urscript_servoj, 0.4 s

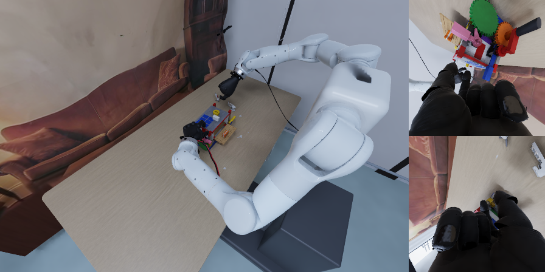R joints -17 -35 -2 -79 -101 -34 -34, 536 -230 161, 17 -19 -97, -30 -95 13, 28, tips 7 -130 189, 6 -166 192, -6 -136 119, 4 -135 105, 26 -135 103. L joints 72 -55 -61 -77 34 -45 -4, 449 76 165, -38 -84 -37, 86 -47 19, 28, tips 15 134 191, 18 173 189, -2 143 106, 14 142 90, 40 133 86. Camera 75 610 843, 39 -54 -75, -81 -59 0
servoj([-0.2922, -0.6085, -0.0284, -1.3804, -1.7584, -0.6020, -0.5869]) # right
rq_move(177) # right
set_thumb([0.007, -0.130, 0.189]) # right
set_index([0.006, -0.166, 0.192]) # right
set_middle([-0.006, -0.136, 0.119]) # right
set_ring([0.004, -0.135, 0.105]) # right
set_little([0.026, -0.135, 0.103]) # right
servoj([1.2526, -0.9523, -1.0561, -1.3424, 0.5881, -0.7849, -0.0708]) # left
rq_move(180) # left
set_thumb([0.015, 0.134, 0.191]) # left
set_index([0.018, 0.173, 0.189]) # left
set_middle([-0.002, 0.143, 0.106]) # left
set_ring([0.014, 0.142, 0.090]) # left
set_little([0.040, 0.133, 0.086]) # left

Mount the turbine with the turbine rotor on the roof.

servoj([-0.3531, -0.6188, -0.0325, -1.2903, -1.7716, -0.4957, -0.4770]) # right
rq_move(169) # right
set_thumb([0.008, -0.131, 0.189]) # right
set_index([0.006, -0.165, 0.191]) # right
rq_move(175) # left
set_thumb([0.016, 0.134, 0.191]) # left
set_index([0.019, 0.172, 0.188]) # left
set_little([0.039, 0.133, 0.086]) # left
